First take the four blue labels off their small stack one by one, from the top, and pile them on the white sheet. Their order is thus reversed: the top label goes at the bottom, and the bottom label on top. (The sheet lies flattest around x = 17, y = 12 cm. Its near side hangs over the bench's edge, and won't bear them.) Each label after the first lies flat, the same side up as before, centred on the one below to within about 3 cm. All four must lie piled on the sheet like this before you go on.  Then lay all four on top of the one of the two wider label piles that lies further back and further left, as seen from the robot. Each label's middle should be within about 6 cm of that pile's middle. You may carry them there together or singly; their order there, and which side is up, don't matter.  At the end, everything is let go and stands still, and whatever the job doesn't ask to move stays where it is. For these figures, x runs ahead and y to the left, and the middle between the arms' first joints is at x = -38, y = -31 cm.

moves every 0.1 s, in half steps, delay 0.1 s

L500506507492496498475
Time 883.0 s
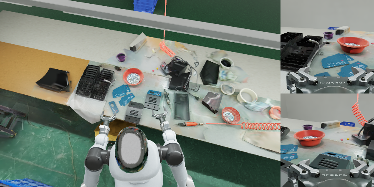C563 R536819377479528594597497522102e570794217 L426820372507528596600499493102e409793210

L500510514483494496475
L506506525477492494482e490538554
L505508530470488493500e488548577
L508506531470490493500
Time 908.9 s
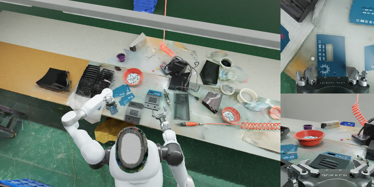C563 R536819377479528594597497522102e570794217 L424856389497600499592503539076e372754321

Le502492506
hold
hold
L498502501500500500478
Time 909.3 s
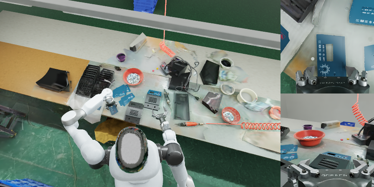C563 R536819377479528594597497522102e570794217 L424856389497600499592503539076e372753322

L498502501500500500478
L496502500498500501484
L488504496499500503495
L488504496499500503495
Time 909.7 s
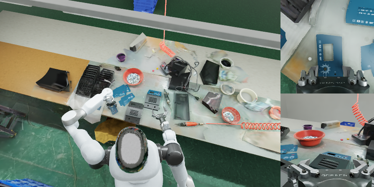C563 R536819377479528594597497522102e570794217 L426855390499600500592501539061e372753322

L488506496499500503495
L491506497499498503505
L491506497
L491504497
L491504497
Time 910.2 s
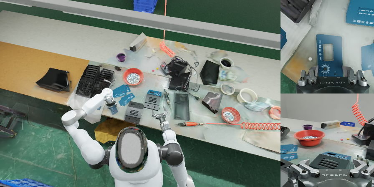C563 R536819377479528594597497522102e570794217 L425855390499600500592501539061e372753322

L488488496499496503500
L485470495499492503500
L474448500501482502500
L468432509504474500500
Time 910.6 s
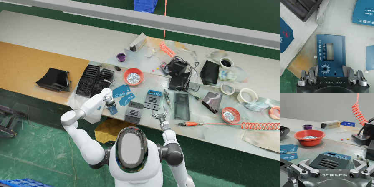C563 R536819377479528594597497522102e570794217 L422853388497600498590504543061e371752321

L450444511504470500500
L440460510504472500500
L451476508503478501500
L448484512506478501500
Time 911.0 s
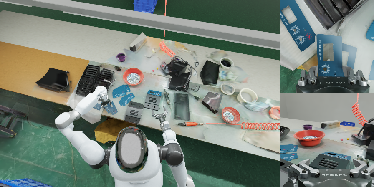C563 R536819377479528594597497522102e570794217 L412844389496600499580503560061e365748316

L439490513504474500500e483510473
L441492512503478501500e487512475
L440496515503478501500
L435496518503474501500
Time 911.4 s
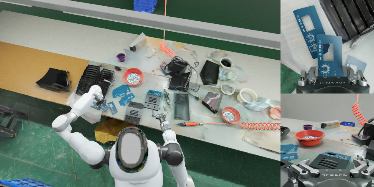C563 R536819377479528594597497522102e570794217 L402843390496600501570502571061e362749312

L437496517503476501500
L443502518503476501500
L444506520503474501500e497520488
L443506518503476501500e500524488
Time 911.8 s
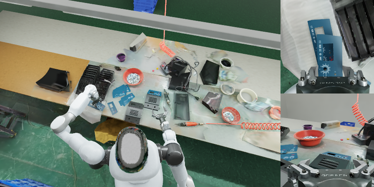C563 R536819377479528594597497522102e570794217 L390844393495600501557502582060e361749310

L469502511503486501500
L480508510503490501500
L480512510503490501500
L478516510502488499500
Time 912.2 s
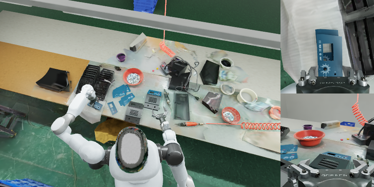C563 R536819377479528594597497522102e570794217 L383846395494600502548501588060e361752308

L485512510502490499500e506520498
L488508510502492499500e506524498
L495502508
L496504505503496501500
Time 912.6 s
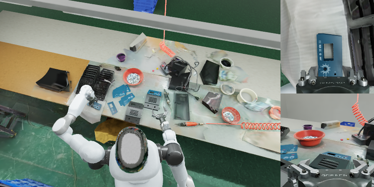C563 R536819377479528594597497522102e570794217 L380849396494600502543501590060e362755308

L496508505
L498510504
L497510507500498500500
L499506506e507516500
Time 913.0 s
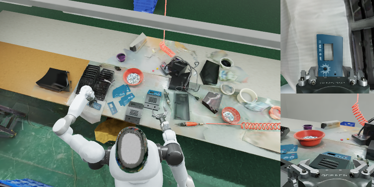C563 R536819377479528594597497522102e570794217 L379851396494600502541500591060e362756308

Le503514498
L501496502
L499496503
L499496503
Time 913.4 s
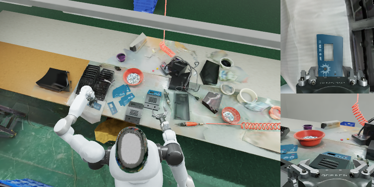C563 R536819377479528594597497522102e570794217 L379852396494600502541501591060e363758308

L499496503
L499496503
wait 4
L500500500500500500515
L500500500500500500515
L509488499500504500511
L519474497500508500500
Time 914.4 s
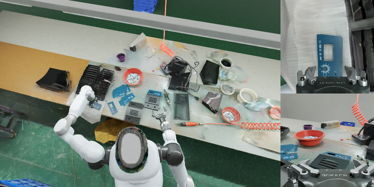C563 R536819377479528594597497522102e570794217 L379851396494600502541501591073e363758308

L544470495499518498500
L564476492498526497500
L574486490498530497500e508514505
L580496487499532498500e512516507
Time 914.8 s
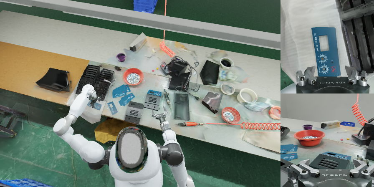C563 R536819377479528594597497522102e570794217 L387846395495600502553501585074e363757308

L560500490499522498500
L559502488499524498500
L568502487498528497500
L560502490499522498500
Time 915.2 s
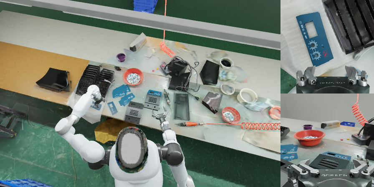C563 R536819377479528594597497522102e570794217 L399845393496600502568501574074e365759310

L557502489497522499500
L563504488497528499500
L558504491499522498500
L551512491499522498500e510488520
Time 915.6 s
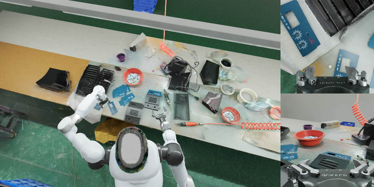C563 R536819377479528594597497522102e570794217 L411846391497600501579501561074e368760313

L549518492499524498500e511486521
L552520488497522499500
L531512492497512499500
L521514496499510498500
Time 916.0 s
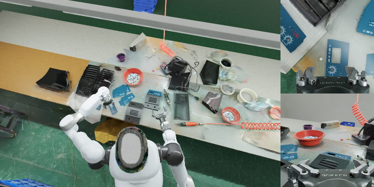C563 R536819377479528594597497522102e570794217 L420848390498600500587501549074e370759316

L518520498499512498500e506488513
L520524494499512498500e505486516
L514520496498508501500
L511514498498506501500
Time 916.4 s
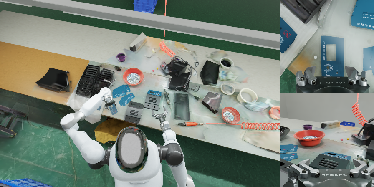C563 R536819377479528594597497522102e570794217 L423852389499600500590501543074e371758318

L510514501
L504516500500504500500
L505518497e501488509
L506520494e501486509
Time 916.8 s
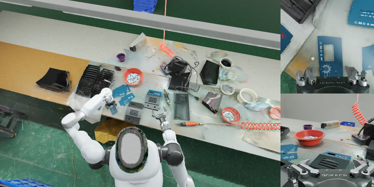C563 R536819377479528594597497522102e570794217 L424854389499600500592501540074e372758319

L502510499
L503504501
hold
hold
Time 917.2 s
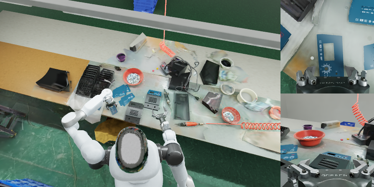C563 R536819377479528594597497522102e570794217 L425856389499600500592501539074e372757320

hold
hold
L500500500500500500480
L500500500500500500480
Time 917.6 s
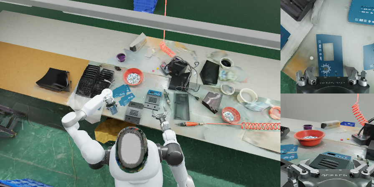C563 R536819377479528594597497522102e570794217 L425856389499600500592501539072e372757320

L500500500500500500486
L499502498500500500495
L499502498500500500495
L499502498500500500495
L496482498500496500505
L492462498501490502500
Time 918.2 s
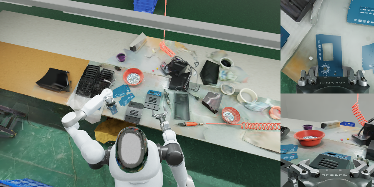C563 R536819377479528594597497522102e570794217 L425856389499600500592501540061e371756320

L474436500503480501500
L458424501504472500500
L437446502504472500500
L436472501504474500500
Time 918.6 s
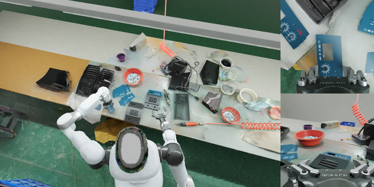C563 R536819377479528594597497522102e570794217 L417845388498600501584502554061e367752316

L433486500503474501500
L435490506503476501500
L431496511504476500500
L427498512504474500500
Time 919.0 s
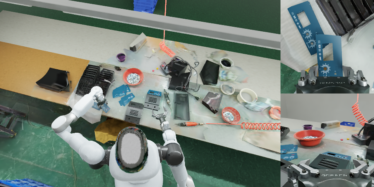C563 R536819377479528594597497522102e570794217 L404842389497600502573501568061e362750310

L427502516502472499500
L431502523502474499500e497516488
L434504523503476501500e500520488
L458502515503484501500
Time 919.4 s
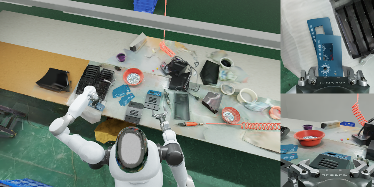C563 R536819377479528594597497522102e570794217 L390843392496600503560500580061e360750307

L468510513502486499500
L472516516502486499500
L473520513500486500500
L484516513502490499500
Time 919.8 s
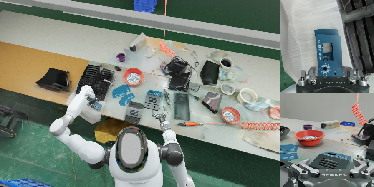C563 R536819377479528594597497522102e570794217 L383845394495600504551499586061e360752306

L485512510503492501500e506520498
L490506507e505522497
L500508504
L499510506502498499500
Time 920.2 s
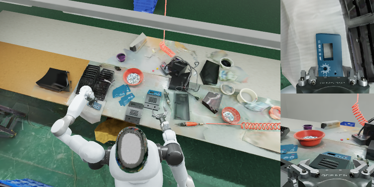C563 R536819377479528594597497522102e570794217 L380848396495600504547499588061e361755306

L498514504
L498514504500496500500
L500510504
L499504503e504514500
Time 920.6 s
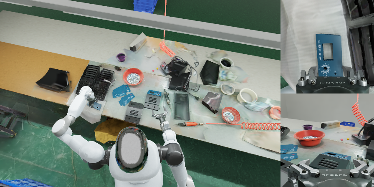C563 R536819377479528594597497522102e570794217 L380850396495600504546498589061e361756306

Le503512498
hold
L502498503
hold
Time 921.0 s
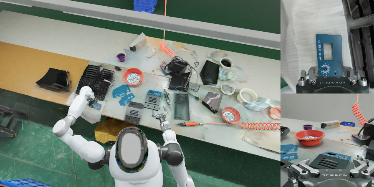C563 R536819377479528594597497522102e570794217 L380851396495600504545498589061e362758306

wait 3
L501500502500500500514
L500500500500500500514
L500500500500500500510
hold
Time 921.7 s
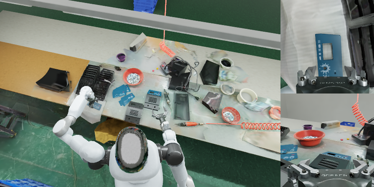C563 R536819377479528594597497522102e570794217 L380851396495600504545498589072e362758306

hold
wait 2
L500484500
L500468500
L501472502
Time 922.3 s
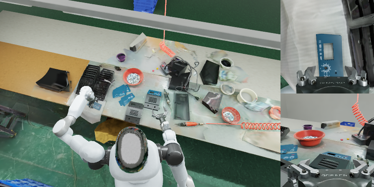C563 R536819377479528594597497522102e570794217 L380849396495600504546499589073e362757306

L501488502
hold
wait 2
L499512498500498500500
L497520499500496500500
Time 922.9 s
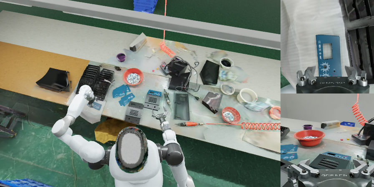C563 R536819377479528594597497522102e570794217 L380847397495600505545498589073e361756306

L497522499500494500500
L498518501
L498512501
L500512500500498500500
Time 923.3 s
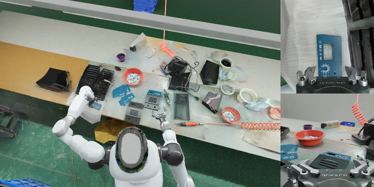C563 R536819377479528594597497522102e570794217 L379850396495600505543498590073e362758306

L500516500e508520497
L500518500500496500500e508524497
L503512501
L501504502
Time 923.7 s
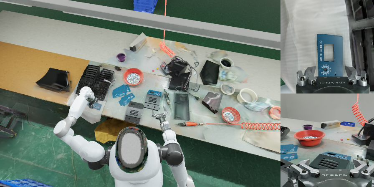C563 R536819377479528594597497522102e570794217 L379852396495600505541498591073e363760306

hold
hold
hold
L500502500500500500478
L500502500500500500478
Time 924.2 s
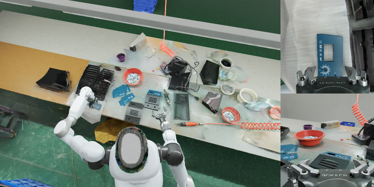C563 R536819377479528594597497522102e570794217 L379853396495600505541498591070e363760306

L500500500500500500485
L500502500500500500492
L500502500500500500492
L500500500500500500492
L500500500500500500515
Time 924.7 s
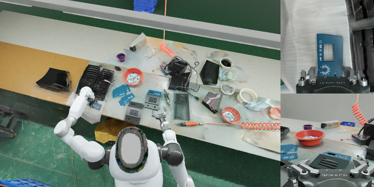C563 R536819377479528594597497522102e570794217 L379853396495600505541498591061e363761306

L500500500500500500515
L500500500500500500512
hold
hold
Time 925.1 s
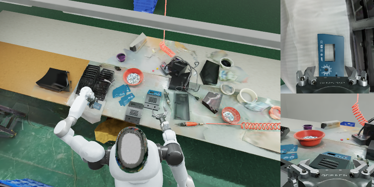C563 R536819377479528594597497522102e570794217 L379853396495600505541498591074e363761306

L500502500
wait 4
L500500500500500500477
L500500500500500500477
L500500500500500500483
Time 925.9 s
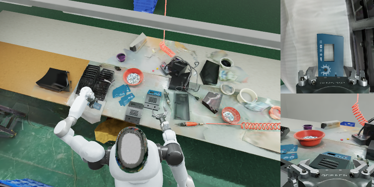C563 R536819377479528594597497522102e570794217 L379853396495600505541498591065e363761306

L500500500500500500492
L500500500500500500492
L500500500500500500492
L503482498500498500490
L508462497500496500490
L532442498502492499490
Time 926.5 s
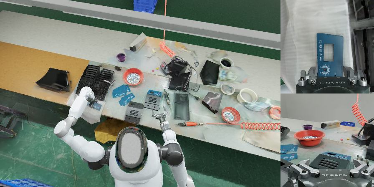C563 R536819377479528594597497522102e570794217 L380852396495600504540499592061e363760306

L554434496503488498490
L573456496502488496490
L577478498501490497490
L574492497501490497490
